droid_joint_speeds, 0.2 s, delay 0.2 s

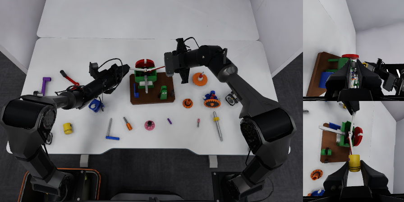R joints 22 110 -88 19 41 -96, 446 -85 176, 40 41 -82, 85 15 50, 32. L joints -9 113 -46 40 -56 -97, 433 102 151, 70 -68 -22, 2 -28 96, 16. Camera -1 3 849, 39 -1 -92, 1 -100 2

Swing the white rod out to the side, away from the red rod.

[0.04, 0.03, -0.01, -0.02, -0.03, 0.04, 1.00, 0.00, 0.00, 0.00, 0.00, 0.00, 0.00, 1.00]
